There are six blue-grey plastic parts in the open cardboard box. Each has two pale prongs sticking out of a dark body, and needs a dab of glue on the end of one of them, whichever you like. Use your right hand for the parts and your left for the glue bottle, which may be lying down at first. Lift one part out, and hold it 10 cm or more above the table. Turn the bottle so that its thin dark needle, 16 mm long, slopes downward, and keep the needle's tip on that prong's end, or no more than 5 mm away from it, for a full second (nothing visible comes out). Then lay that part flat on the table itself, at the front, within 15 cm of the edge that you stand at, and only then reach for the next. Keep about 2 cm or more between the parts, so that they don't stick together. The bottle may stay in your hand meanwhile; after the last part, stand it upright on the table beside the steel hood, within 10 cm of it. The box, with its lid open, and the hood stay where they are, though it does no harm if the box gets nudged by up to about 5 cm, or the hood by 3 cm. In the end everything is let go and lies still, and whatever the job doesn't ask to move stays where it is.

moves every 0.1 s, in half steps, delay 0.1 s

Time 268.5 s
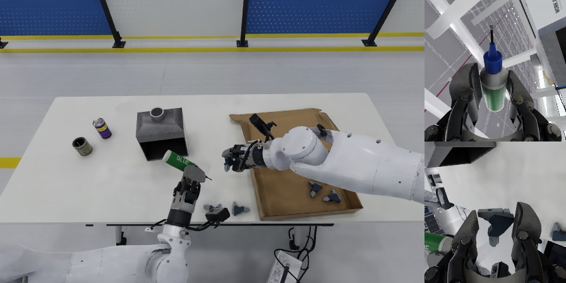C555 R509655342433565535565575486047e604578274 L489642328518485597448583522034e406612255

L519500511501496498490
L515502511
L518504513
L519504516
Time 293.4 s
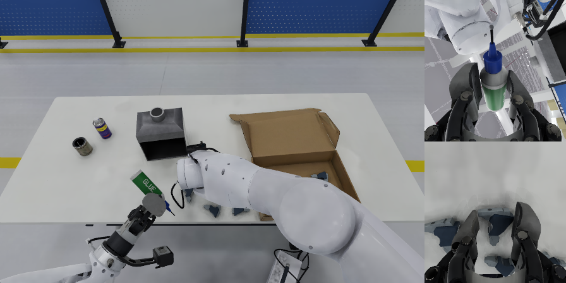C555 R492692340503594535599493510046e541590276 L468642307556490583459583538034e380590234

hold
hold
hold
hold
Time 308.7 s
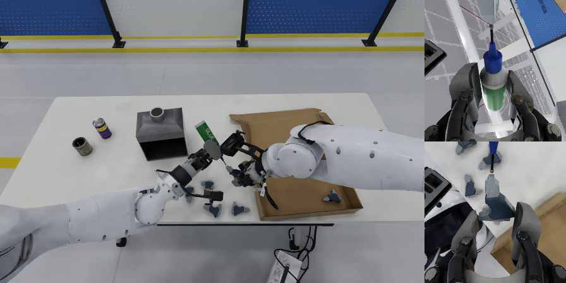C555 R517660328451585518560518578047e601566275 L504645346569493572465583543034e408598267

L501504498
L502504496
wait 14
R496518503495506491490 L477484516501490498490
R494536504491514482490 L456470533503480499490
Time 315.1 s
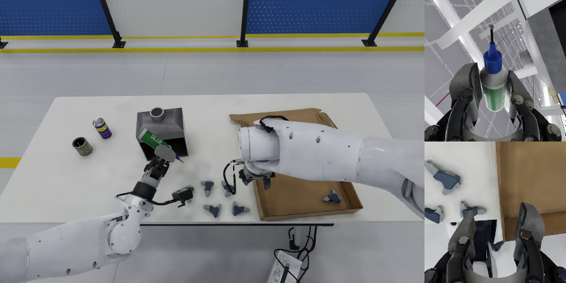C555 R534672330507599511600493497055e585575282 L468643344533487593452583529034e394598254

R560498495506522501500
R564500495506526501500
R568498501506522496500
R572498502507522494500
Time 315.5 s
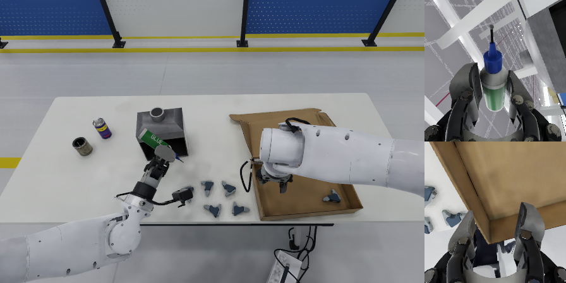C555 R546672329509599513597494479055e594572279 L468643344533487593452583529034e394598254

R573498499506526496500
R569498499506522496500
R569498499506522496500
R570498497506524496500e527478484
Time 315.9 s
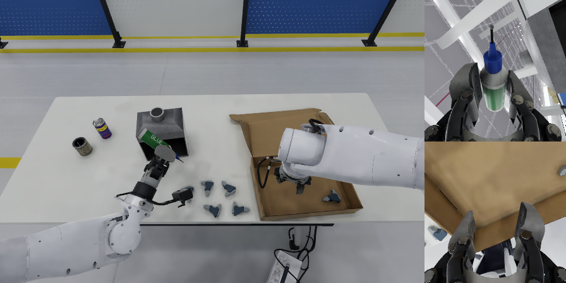C555 R559672328513598514592493462055e599567276 L468643344533487593452583529034e394598254

R566498500506522496500
R566498500506522496500
R570498497507526499500
R567498498507522499500
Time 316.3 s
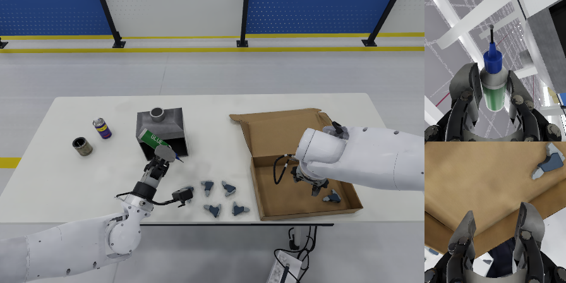C555 R573672328518597516584493446055e605564273 L468643344533487593452583529034e394598254

R566500495505524498500e524490482
R568502496506526496500e518488484
R564500499506522496500
R563510498506526496500
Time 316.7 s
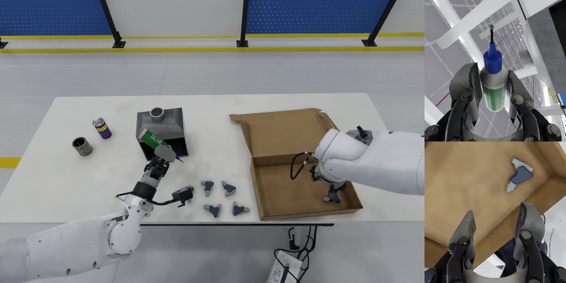C555 R586672327522596516573495432055e610563269 L468643344533487593452583529034e394598254

R562518500508532497500
R542514500505522498500e498492499
R529520500505520498500e487490509
R530522503506522496500
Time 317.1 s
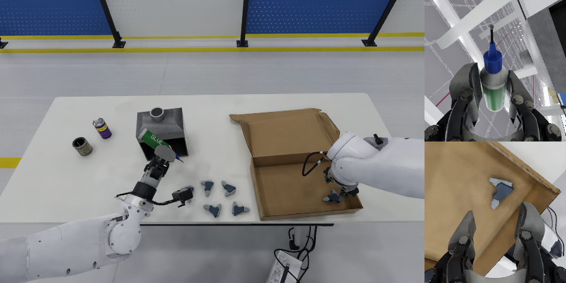C555 R595675327526595515559497419055e613565267 L468643344533487593452583529034e394598254

R534528498506522496500
R520526500505516498500
R509522500503512499500e479498517
R504518502503510499500e473492520
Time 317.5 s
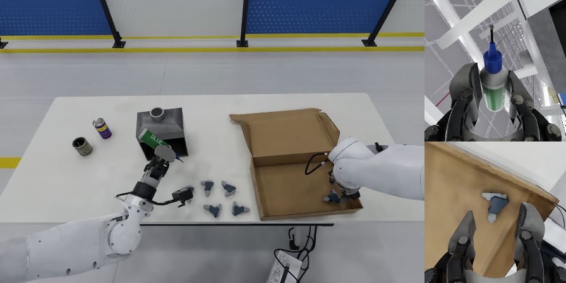C555 R600681326529595515547499412055e612567268 L468643344533487593452583529034e394598254

R507514503504508497500
R510514502504508497500
R504514500501508498500
R504514502501508498500
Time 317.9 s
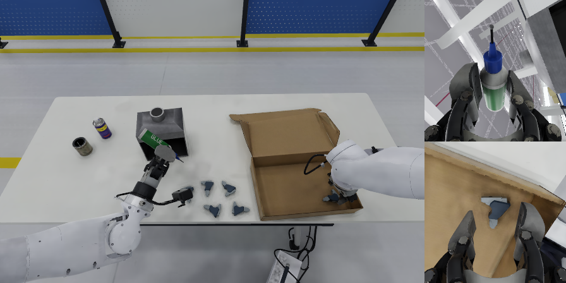C555 R601684326531594514542500409055e608567271 L468643344533487593452583529034e394598254

R503510504503506499500e484498510
R501506503e487494509
hold
hold
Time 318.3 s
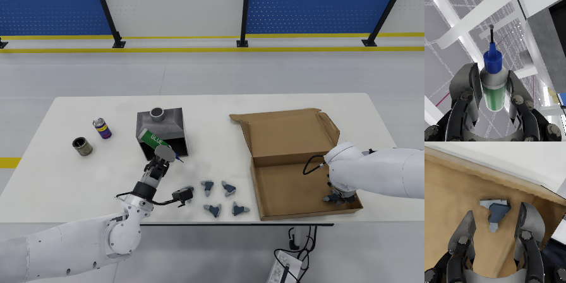C555 R601686326532594514538500408055e606567272 L468643344533487593452583529034e394598254

hold
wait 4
R500506500
R498512499
R498516499
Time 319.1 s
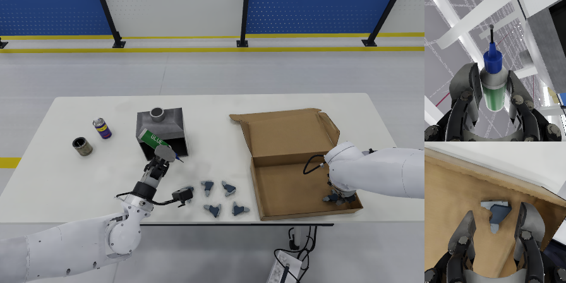C555 R601686327532594514538501408055e606567272 L468643344533487593452583529034e394598254

R498516499
R500514500
R498514499
R498514499e488504508
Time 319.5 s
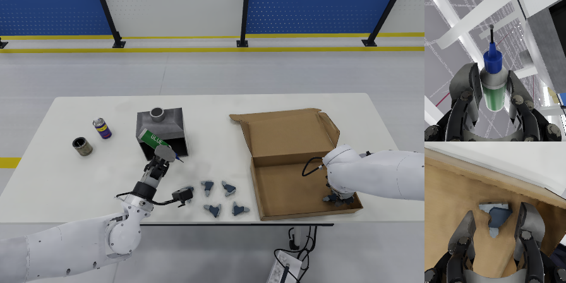C555 R601689327532594514538501408055e605569273 L468643344533487593452583529034e394598254

R498516499e487504509
R503516499
R504514497
R502508496
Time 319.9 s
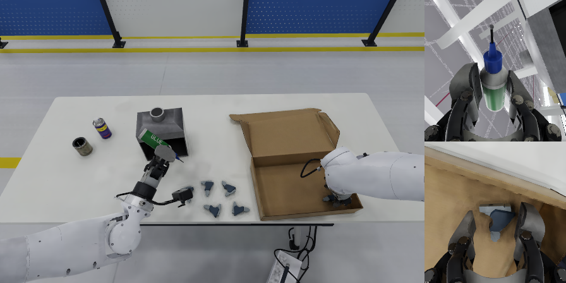C555 R601692327532594514538501408055e603570274 L468643344533487593452583529034e394598254

hold
hold
hold
R500502500500500500460
R500500500500500500460
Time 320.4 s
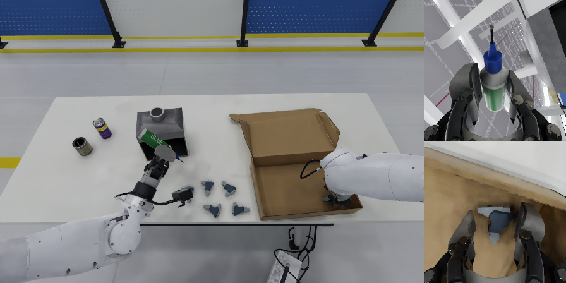C555 R601693327532594514538501408050e603571275 L468643344533487593452583529034e394598254

R500500500500500500460
R500500500500500500460
R500500500500500500460
hold
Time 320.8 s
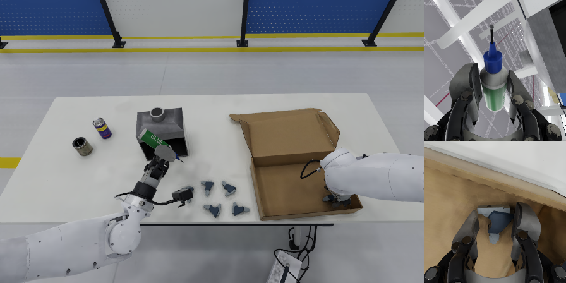C555 R601693327532594514538501408045e603570274 L468643344533487593452583529034e394598254

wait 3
R493478501503496504490
R487454505504492506490
R474438508506488511490
R465434508508486512490
R474456503505492509490
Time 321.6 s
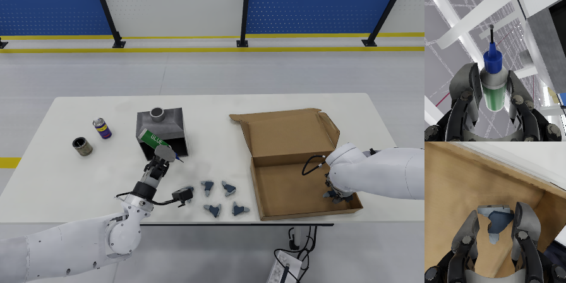C555 R597684328526595519544506411045e607564272 L468643344533486593452583529034e394598254

R464464505505490509490
R451460506508484512490
R450460508507484514490
R445468510507484514490
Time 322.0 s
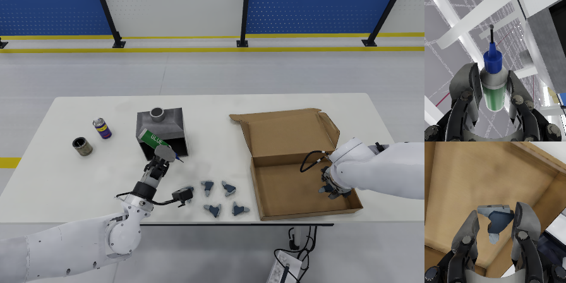C555 R590676329517595525552513415045e610558269 L468643344533487593452583529034e394598254

R435474512508482515490
R433478511508482515490
R436480510508482515490e512506492
R431482512510482516490e512510492
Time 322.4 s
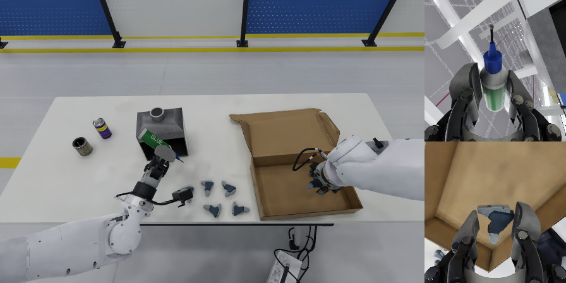C555 R578671331504595532561523424045e611556267 L468643344533486593452583529034e394598254

R432484508508484517490
R430484507506482516490
R431484510508482515490
R436486510508482515490
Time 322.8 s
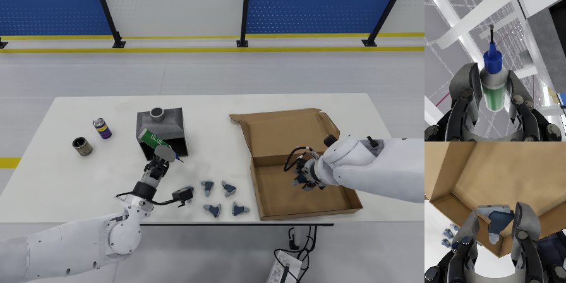C555 R565668333489592537566534434045e612557267 L468643344533486593452583529034e394598254

R435486507507482514490e504514502
R431484510508482515490e503518504 Le501492507
R436484510508484515490 Le501490507
R437484508507484514490 L515500492
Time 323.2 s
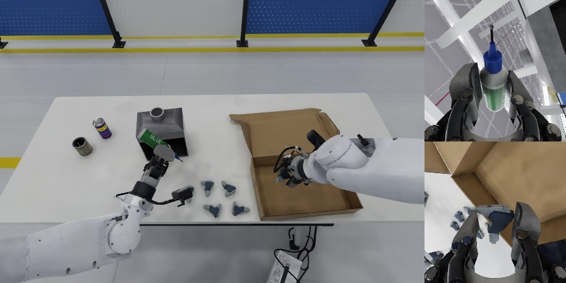C555 R551665335475588540570545445045e611559267 L468642344533486593452583529034e394598254

R431484510508480515490 L525500483500496500490
R435484512508482515490 L529500480
R438486511507484514490 L533500476498496499490
R433484511508482515490e493524510 L533498476500492500490
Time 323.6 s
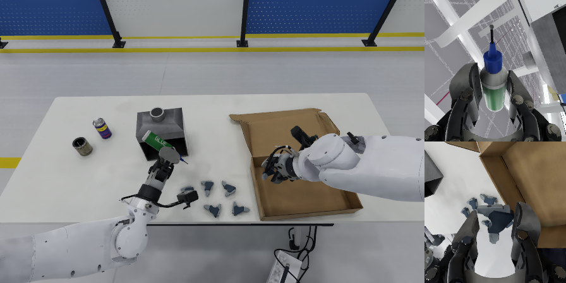C555 R538662337461583541572555457045e609561269 L471642342530486594451582528034e396599255

R438484511508484515490e494526508 L538498476
R436484510508484517490 L540496477500494496490
R431482512508482515490 L540494477501492498490
R433484511508482512490 L543494474501494498490
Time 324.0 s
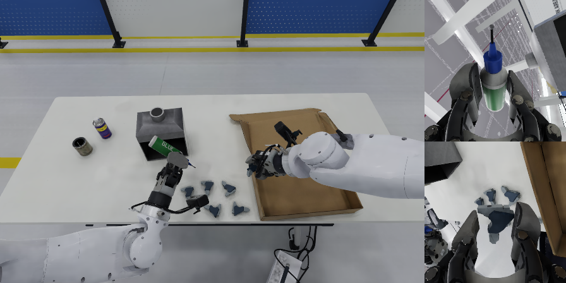C555 R525658339447575539570565470045e607564272 L478642338525486596449582525034e399603256

R435484512508484512490 L538494476501494498490e519536491
R432482513508484515490e481530513 L540494475502492496490e523542489
R433482511508482515490e481534513 L539496474500492496490
R463490509504492511490 L546500482499494497490
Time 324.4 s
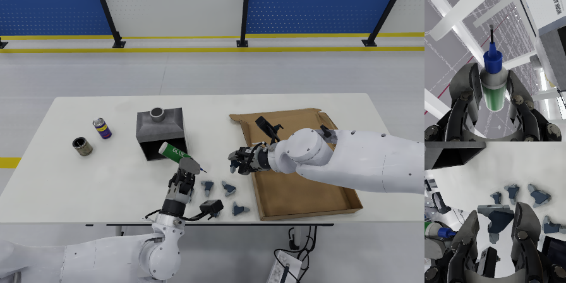C555 R512655340436568536567573483045e602568275 L486642333520485597448582523034e404609256

R489496506 L547502489501494498490
L541502493e536540490
L521502497e516532481
L511506505
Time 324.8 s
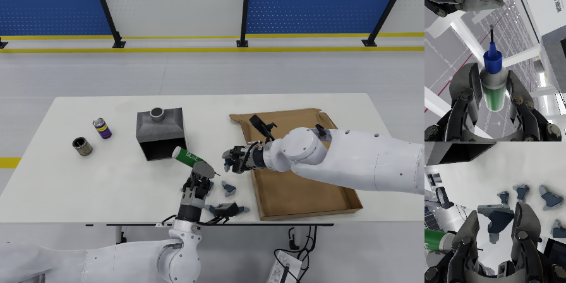C555 R509654341433565535565575485045e601570276 L494642331517485597448582522034e410615256

L515506511
L517506510
L514504509
L515504507e516516494
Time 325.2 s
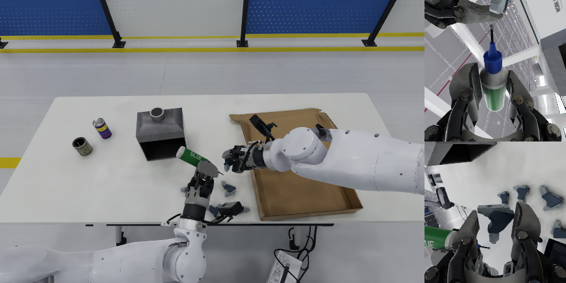C555 R509654341433565535565575485045e601570276 L497643332517485597448582522034e413618255

L515504507e515516492
L512506508
L510502507
L507498503
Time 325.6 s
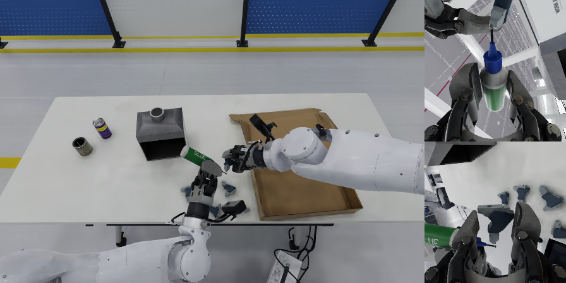C555 R509654341433565535565575485045e601570276 L499645334517485597448583522034e415620254

hold
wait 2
L498496504
L497494507
L497496507
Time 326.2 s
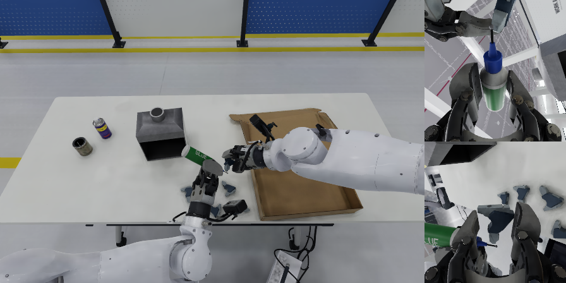C555 R509654341433565535565575485045e601570276 L499645334517485597448583522034e416620255

L499496506
L498498504
L498496504
L499496502
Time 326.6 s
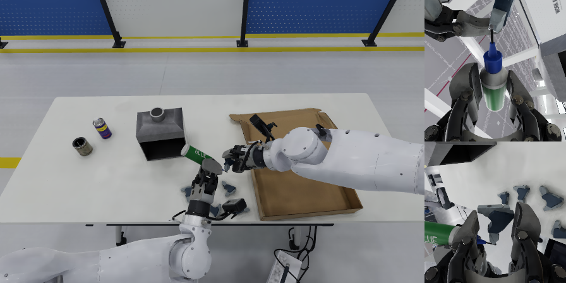C555 R509654341433565535565575485045e601570276 L499644335517485597448583522034e415620255

hold
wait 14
R487510494503494495490 L476490491495500491490
R476518489503490488490 L449480483492504483490
R472520485504490486490 L440476481493504481490
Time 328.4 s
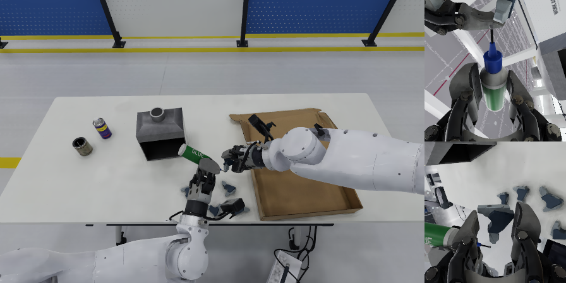C555 R507655341434566535567573487045e599570276 L496643334517486598452585521034e412619254

R473522487504490486490 L439488478491504482490
R469524486505490485490 L440496472489506482490
R466524484506488483490 L432502471491506482490e440476450
R476516489503492488490 L456502480494504489490e462488463
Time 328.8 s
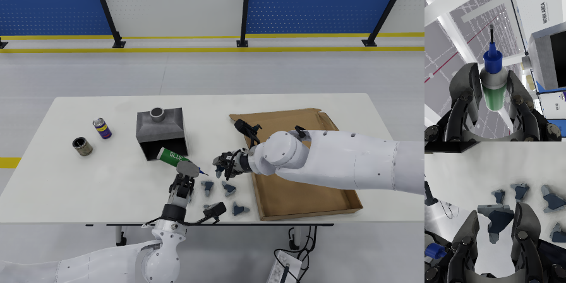C555 R501660338438572532574567494045e593570279 L483640329519490598464592517034e400613248

R476518489503492488490 L455504479492502488490
R470524488506488483490 L446500475491504482490
R458528481507484481490 L431504472491504482490
R475520488504490486490e472512507 L456502480494504489490
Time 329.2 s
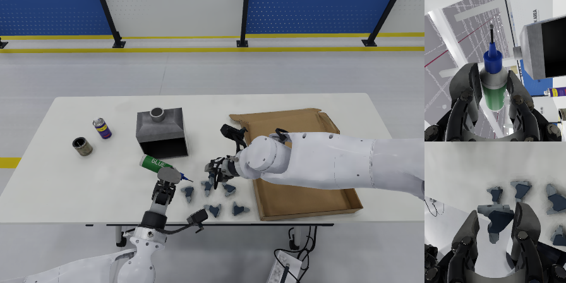C555 R495664335443577530581559502045e585569281 L472640324521493598475596513034e391607240

R476522489504492486490e471514506 L457504478494504489490
R466524484505488485490 L446504473491506482490
R455528479507484481490 L431510468488504483490
R475522486504490486490 L458508476492502489490
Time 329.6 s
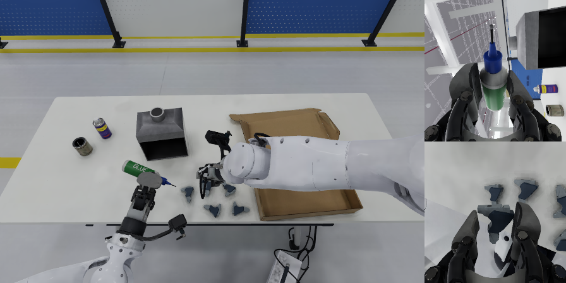C555 R489668332450581529586549511045e577571283 L461639320523494597487599509034e384600233

R475522488504490486490 L458510476492504489490
R471526487505488480490 L447508471490506484490
R457530478505486480490 L429512467490504484490
R475520488504490486490e463514498 L458508476493504490490
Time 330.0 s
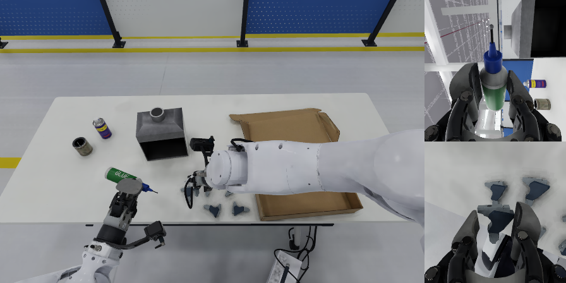C555 R482673329457586528590539520045e567572284 L451639315525497597498600504034e378591227

R476522489504490486490 L456510475491504491490
R467526487506488483490 L445508470490506484490
R454530476507484481490 L429510467490504484490
R474522486504490486490 L454510476493504490490
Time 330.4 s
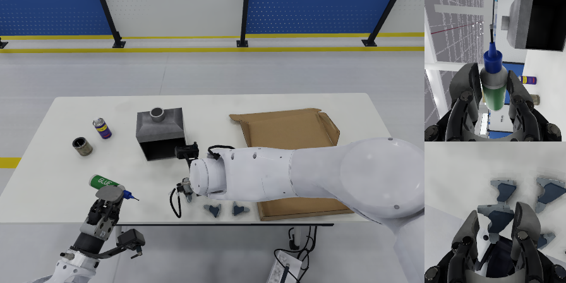C555 R476677327464589528592528529045e557575283 L441638310529499596509600498034e376583221

R472528489505490485490 L481510489
R466538488507488479490 L498508495
R456540477505486480490e433546473 L499508497
R469536486505488485490e452548475 L499508497
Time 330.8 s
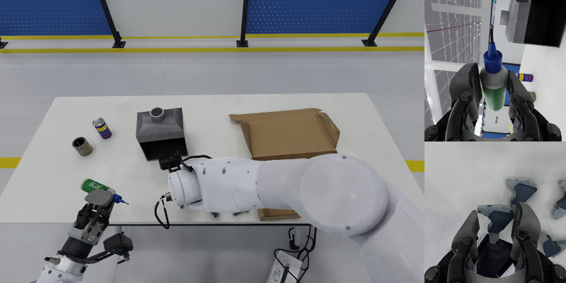C555 R469684323473592529591515538045e544579279 L437639308530500596512599497034e375580219

R476530491503494488490 L499508497
R478524490502494490490 L499508497
R485518495503494493490 L499506497
R490516498503496493490
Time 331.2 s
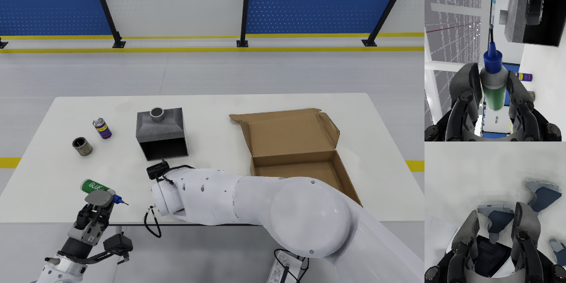C555 R464689321479593529590507543045e536586275 L436639308530500596511599496034e375580219

R491514496503496495490e489530486
R491512496503496495490e492530488
R489512490
R486510491500498496490
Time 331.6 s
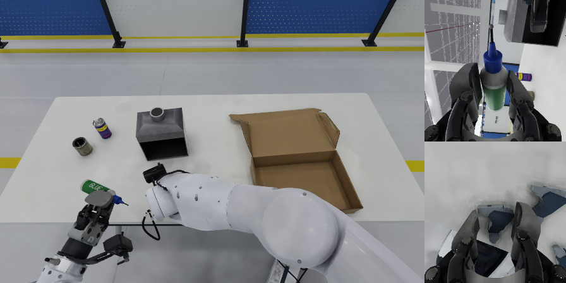C555 R463692321482593531589503545045e533590272 L436640308530500595511599496034e375580219

R490508493
R492504494
R497502496
R498502495
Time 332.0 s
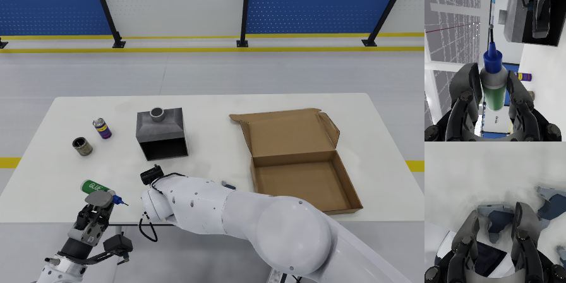C555 R461693321483594531589501546045e531593270 L436640308530500595511599496034e375580219

R500502496
R498502495
R498502495
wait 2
R499502497500498500514
R499502497500498500511
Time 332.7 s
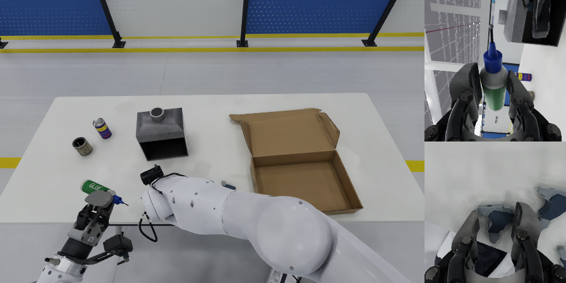C555 R461693320483594531589501546045e531594270 L436640308530500595511599496034e375580219

R499502497498500499509
R501498503
R498496504
hold
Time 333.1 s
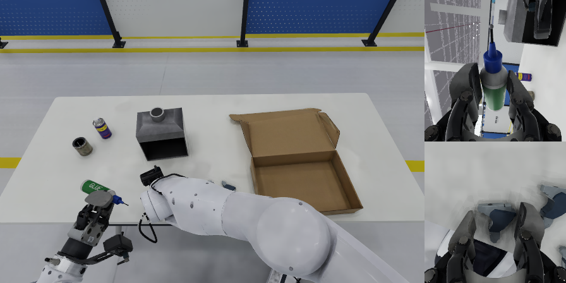C555 R461693320483594530589501546054e531594270 L436640308530500595511599496034e375580219

hold
R510476502504502506500
R522454501504506511500
R532438502503506512500 L517506517494498489490
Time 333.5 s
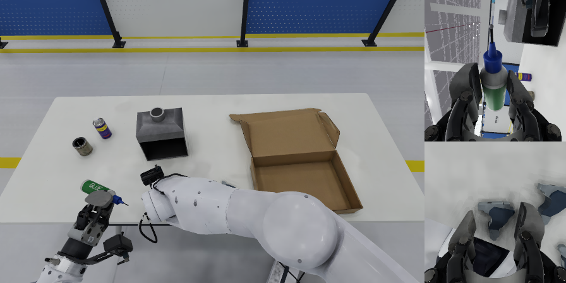C555 R462690320482593532589502545054e535592273 L436640308530500595511599496034e375580219

R529432496505506513500 L532514530489496475490
R520448494504504511500 L532506530494498480490
R527454495502504510500 L526500530498498481490
R541452497504504511500 L525502536497496479490
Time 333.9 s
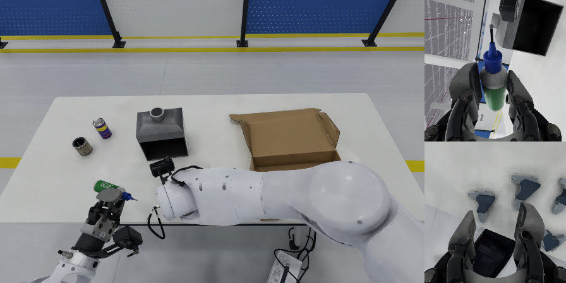C555 R468679320476590536591508541054e551585280 L441643312528503596525596490034e376585223

R549450503504506511500 L530502536495498478490
R552460498502504510500 L528500535495498478490
R558466498502504510500 L528500535497496479490e513538506
R568468501503504508500 L530500536497498479490e514542502
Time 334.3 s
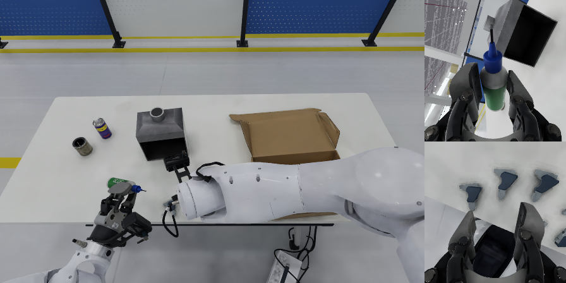C555 R479671321471587539592513538054e565581283 L447645318527504596540591485034e378591227

R538478498 L514500522498498486490
R541486497 L513500524498496486490
R557486500501502503500 L520504527494496480490
R576486507503504504500 L529502533495498478490
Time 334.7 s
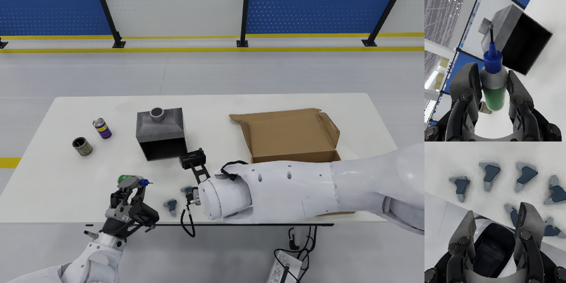C555 R489667320469586540592516537054e578579283 L451647322525505597551584482034e381597228

R546490501 L515496525500498487490e511528494
R547492500501500503500e540476490 L515496525498498486490e514532489
R559488501500502504500e553472485 L518504528493496481490
R582488505 L524502533495496478490
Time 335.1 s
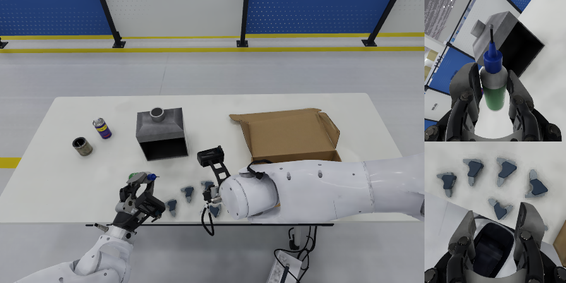C555 R500665321467585541592518536054e589575280 L455648327525506597562576479034e384603228

R547492500 L516498523500498487490
R547492500501502503500 L515498525498498486490e517532492
R560488499 L520504529495496482490e525540489
R579488506503504504500 L522504532495494478490
